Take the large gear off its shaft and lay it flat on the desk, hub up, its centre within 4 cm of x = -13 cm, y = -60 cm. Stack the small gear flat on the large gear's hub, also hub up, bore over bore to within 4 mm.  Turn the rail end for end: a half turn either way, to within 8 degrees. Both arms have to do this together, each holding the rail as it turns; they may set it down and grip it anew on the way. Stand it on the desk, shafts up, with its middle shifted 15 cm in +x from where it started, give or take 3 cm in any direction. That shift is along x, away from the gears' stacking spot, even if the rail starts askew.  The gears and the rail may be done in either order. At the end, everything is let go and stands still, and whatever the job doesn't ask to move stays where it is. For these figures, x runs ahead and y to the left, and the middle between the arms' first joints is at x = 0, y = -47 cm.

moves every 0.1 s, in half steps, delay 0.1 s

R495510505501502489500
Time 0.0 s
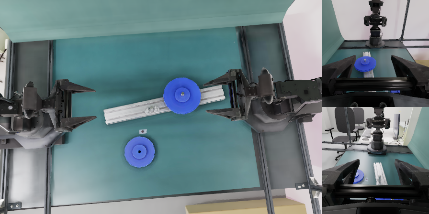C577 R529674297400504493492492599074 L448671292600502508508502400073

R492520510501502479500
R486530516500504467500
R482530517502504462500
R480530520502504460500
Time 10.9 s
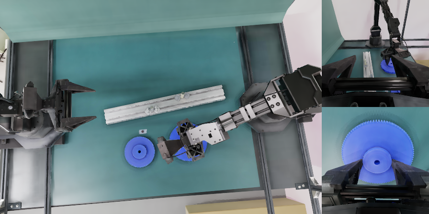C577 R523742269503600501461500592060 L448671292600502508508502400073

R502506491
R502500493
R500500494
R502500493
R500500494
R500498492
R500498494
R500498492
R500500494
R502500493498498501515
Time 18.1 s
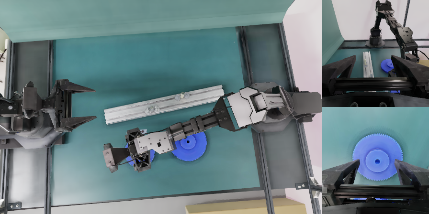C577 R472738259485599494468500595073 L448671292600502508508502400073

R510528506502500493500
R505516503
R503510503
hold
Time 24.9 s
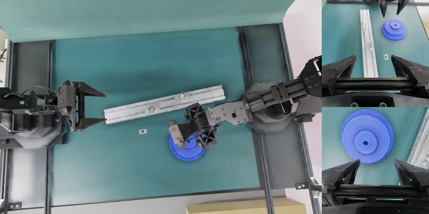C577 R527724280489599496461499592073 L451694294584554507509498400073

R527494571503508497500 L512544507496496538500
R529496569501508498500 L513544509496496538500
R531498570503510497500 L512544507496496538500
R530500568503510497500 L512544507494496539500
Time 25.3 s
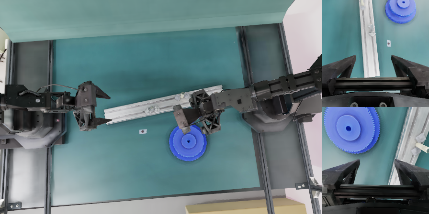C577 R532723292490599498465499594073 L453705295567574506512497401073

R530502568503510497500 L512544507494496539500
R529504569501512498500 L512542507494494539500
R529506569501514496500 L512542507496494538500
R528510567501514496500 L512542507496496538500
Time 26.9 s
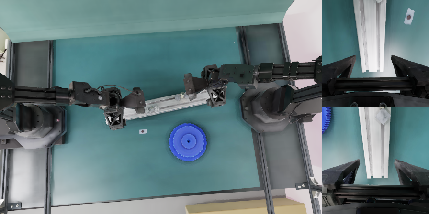C577 R542733317495600501481498598073 L455734297506600500520499402073

R504518501 L507498502500498500500
R504512501 L507492502
R504508501 L507488502
R505506503 L509486502
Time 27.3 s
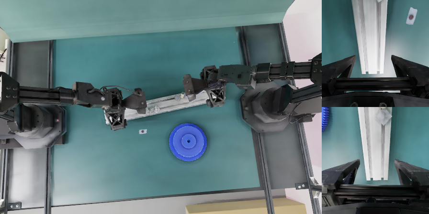C577 R542735317495600501480498598073 L455737297504600500520499402073

R507506502 L509484502
R504504501 L509484502
R502504501 L509482502
L507484502
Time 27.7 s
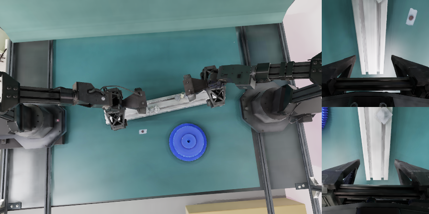C577 R543735317496600501480498598073 L455737297504600500520499402073

L505486503
L502490501
L502494501
hold
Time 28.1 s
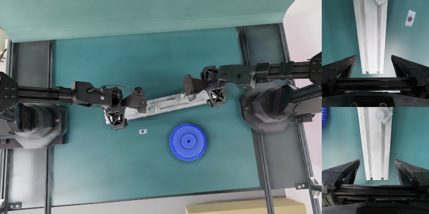C577 R543736318496600501480498598073 L456735297505600500520499402073

hold
hold
R502502499500498500500 L494502502499500504500
R504504499499496498500 L486506504500500508500
R504508499499496496500 L485512504499500511500
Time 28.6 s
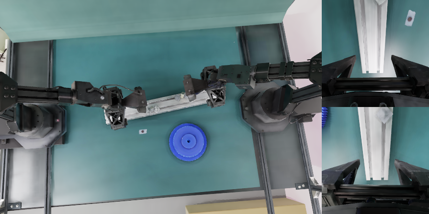C577 R543736317497600501479498598073 L456735297504600500521499402073

R504510499499496496500 L483518505499500511500
R502514499 L486524504499500511500
R500516500499498496500 L492530500498502509500
R500518500 L494532500498502509500
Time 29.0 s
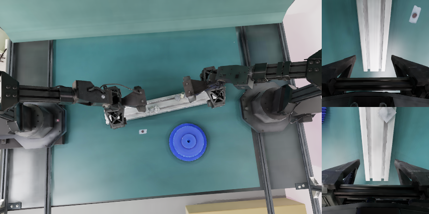C577 R544738317499600500477499597073 L454736298500600500522500402073

R500518500499500496500 L496532499500502506500
R500516500 L496532499
R500514500499500496500 L496528499499502504500
R498510501 L495526497
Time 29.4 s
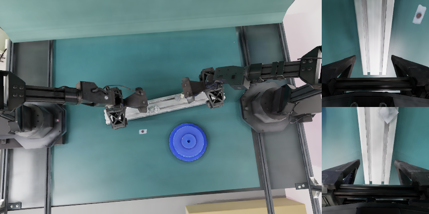C577 R544741317501600500477500597073 L454740298498600499521500402073

R498510501 L495526497501502502500
R496510501 L495528495499502498500
R496510501 L493528496501502496500
R498506501 L486526495
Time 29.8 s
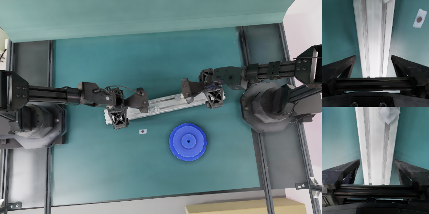C577 R544743317502600499477501597073 L455742299501600500521500402073

L486520493
L484518494
L482516494498502507500
L482516494498502507500
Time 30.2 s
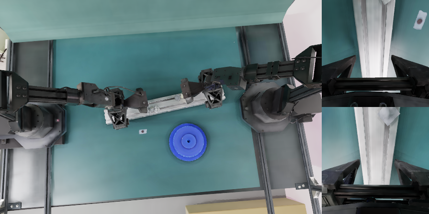C577 R543744318502600499477501597073 L456743299503600500521500402073

L482516494498502507500
L486514495
L493508498
L496502499
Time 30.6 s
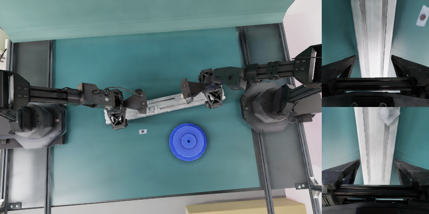C577 R544744318502600499477501597073 L454744298501600500521499402073

hold
hold
hold
hold
R498500501499500498460 L500500500500500500460
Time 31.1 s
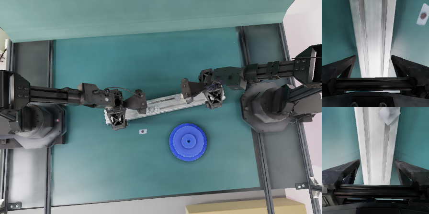C577 R544744317502600499477501597073 L454745298500600499520499402073

R500500500499500498460 L499500498500500500460
R498500501500500500460 L500500500500498500460
R498500501502498499460 L500500500502500499460
R500500500501500498460 L500500500500500500460
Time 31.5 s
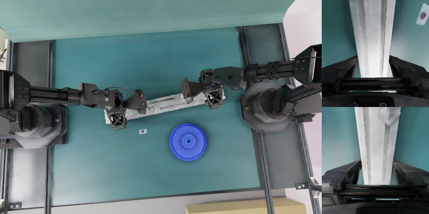C577 R544744317502600499477501597061 L454745298500600499520499402061

R489474505502498501490 L508476500501498498490
R478448510502496508490 L516454500501496496490
R469440533502482508490 L522440480500484494490
R463442555502470506490 L526436464500470494490
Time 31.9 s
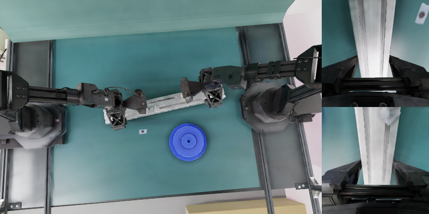C577 R543740319503600500475501597061 L453742297500600499522499403061

R454454568502460506490 L529450453500462494490
R449466571502458506490 L530464449500460494490
R444480571503456505490 L536476449500458494490
R442484569503456505490 L540482448500458494490
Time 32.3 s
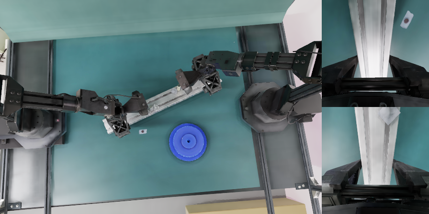C577 R538735330502600500454501589061 L455737289499600499544500410061

R439486566503456503490 L547486452500456494490
R435484567503456503490 L550486456500458494490
R429486562503456503490 L553486457499458496490
R428484558503456503490 L556486460499458496490
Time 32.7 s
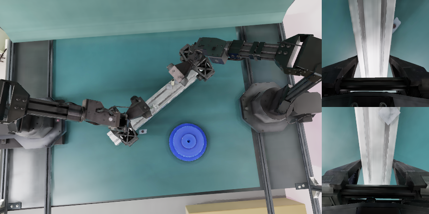C577 R528734342502600501431501573061 L460737280500600499567500426061

R425484553503456503490 L561486465498458494490
R422480548503456505490 L562486467500458494490
R421482544502456506490 L565484471500458494490
R417480538502456506490 L566482474500458494490
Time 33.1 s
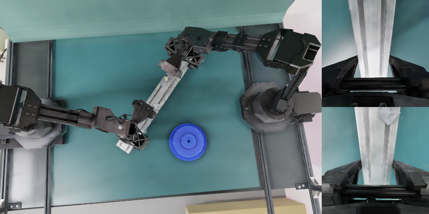C577 R517734352502600502414501552061 L468737274499600499584500446061

R414480535502456506490 L570484482499458496490
R410480528503454505490 L570486484498458494490
R411484517503454503490 L572488491500458494490
R416484510503458505490 L565492495500462494490
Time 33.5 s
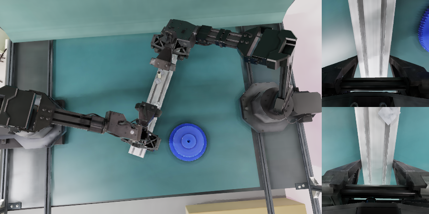C577 R504735359501600502404501527061 L477737270500600499596500470061

R432482499502468506490 L554488500500470494490
R453494496501478504490 L538498502501482496490
R469502494501486504490 L528502505501488496490
R478506494501488502490 L522506505499492496490
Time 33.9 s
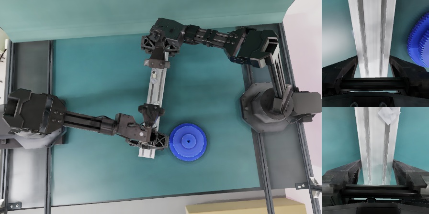C577 R496738361501600502401501511061 L484740269500600499599500486061

R480504495501490502490 L518504506501492496490
R481500492501492504490 L518500506501494496490
R481494492501492504490 L516498506501494496490
R486494493502492501490 L516496506499492498490
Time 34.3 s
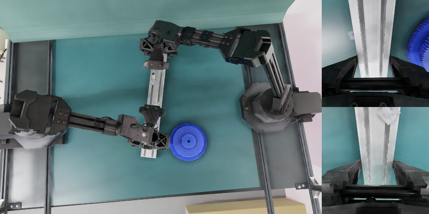C577 R494742361501600501400501509061 L484744269500600499599500489061

R485494491501490502490 L516496506499492498490
R486494493501490502490 L514496507499492498490
R486492493503492503490 L514496507499492496490
R486492493503492503490 L512496505499494496490
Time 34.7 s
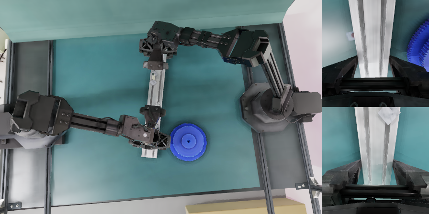C577 R494743361502600501400502508061 L485745269499600499599501490061

R485492491503492503490 L512494505499494496490
R485494491503492503490 L512494507499494496490
R486492495503492503490 L512494507499494496490
R488494493503492503490 L512494505499494496490
R486494493503492503490 L512494507499492498490
R488492493503492503490 L512494505499494498490
R486492493503492503490 L512494505499494496490
R488494493502492501490 L512494505499494496490
R486492493503492503490 L512494505499494496490
R488492493503492503490 L512494507499494496490
R485492491503492503490 L512494505499494496490
R485492491503492503514 L512494505499494496514
R488494493503492503514 L512494507499492496514
R488492493503492503511 L512494505499494496512
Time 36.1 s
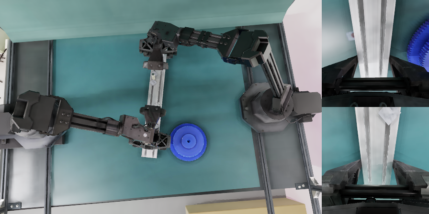C577 R494744361502600501400502506066 L485745270499600499600501491066

R488484495 L511492503
R485462500502498506500 L514476496
R481438507504500509500 L517460495500500494500
R484428508504500509500 L511454495
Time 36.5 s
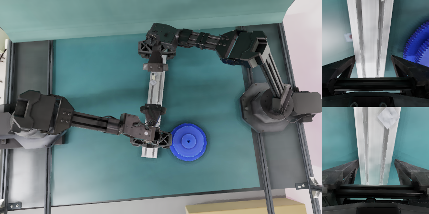C577 R493744360502600502400502503073 L487744270500600499600500493073

R486426504504500509500 L510446497
R510422499502518506500 L490426501501518496500
R531414494501534504500 L468414502499534498500
R556432485501544502500 L443428513499544498500
